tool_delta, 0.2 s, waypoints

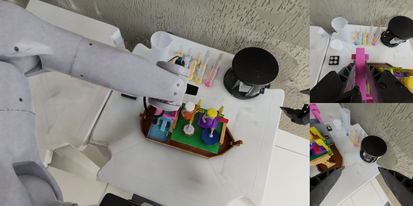R 431 610 268, -25 79 57, 81 -16 57, 82. L 68 638 331, 14 87 47, 96 0 -29, 22. Camera 897, 0 92 39, 100 0 0

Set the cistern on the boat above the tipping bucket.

R500500500500500500501 L498500504500501500478
